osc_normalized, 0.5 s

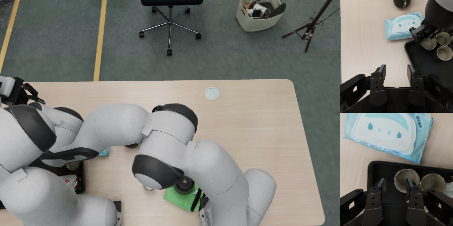R 300 373 99, 2 -1 -100, -96 -27 -2, 35. L 410 472 208, -4 -47 -88, -98 19 -6, 38. Camera -29 -23 1151, 39 -3 -92, -4 -100 1

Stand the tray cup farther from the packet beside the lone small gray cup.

[0.009, 0.001, -0.169, 0.000, 0.000, 0.000, 0.18, -0.001, -0.002, 0.001, -0.005, -0.001, -0.002, 0.10]
